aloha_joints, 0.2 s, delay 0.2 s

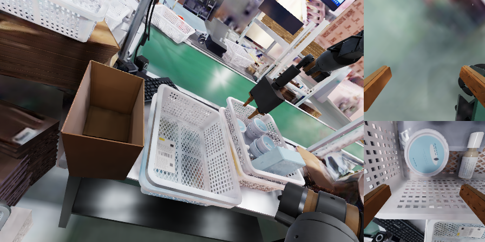R joints 92 63 23 75 29 65 49, 452 -817 210, 5 -5 -100, -80 60 -7, 72. L joints -83 -90 106 -103 18 47 -21, 270 410 -401, 21 -1 -98, 0 -100 1, 72. Base. Head -49 54. Camera 330 -29 509, 33 -73 -60, -58 -66 48
[-1.457, -1.576, 1.845, -1.805, 0.318, 0.819, -0.362, 1.00, 1.611, 1.104, 0.405, 1.303, 0.509, 1.141, 0.848, 1.00, 0.000, 0.000, 0.000, -0.850, 0.950]

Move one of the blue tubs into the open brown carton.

[-1.457, -1.576, 1.845, -1.805, 0.318, 0.819, -0.362, 1.00, 1.518, 1.068, 0.495, 1.375, 0.562, 0.985, 0.857, 1.00, 0.000, 0.000, 0.000, -0.848, 0.949]
